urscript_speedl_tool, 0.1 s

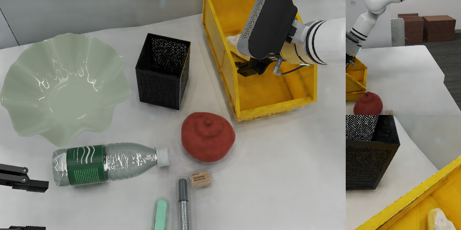R 135 618 460, -32 78 54, 40 -40 82, 61. L -149 451 126, 87 49 6, 7 0 -100, 38. Camera 666, 0 88 47, 100 0 0

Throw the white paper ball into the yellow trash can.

speedl(in_tool([-0.017, -0.003, 0.005, 0.01, -0.03, 0.00]), a=5) # right
rq_move(0) # right
speedl(in_tool([0.000, 0.000, 0.000, 0.00, 0.00, 0.00]), a=5) # left
rq_move(103) # left
